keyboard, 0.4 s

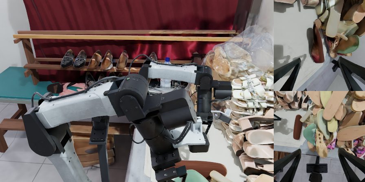R 99 458 386, 45 89 4, 3 3 -100, 98. L 261 611 667, -5 80 -60, -31 -58 -75, 97. Camera 763, 0 52 85, 100 0 0

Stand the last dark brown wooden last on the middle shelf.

L> a1 f7 s9 e1 j1
